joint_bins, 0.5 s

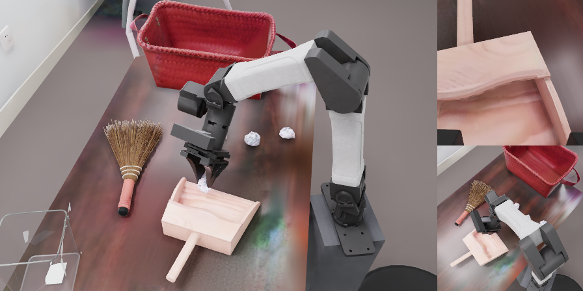R joints -31 103 70 -53 -42 -79, 319 -94 54, 38 56 -74, 77 -63 -7, 22. Camera 358 516 837, -8 -68 -73, -99 11 0

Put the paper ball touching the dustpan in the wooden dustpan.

138 140 126 135 120 119 30
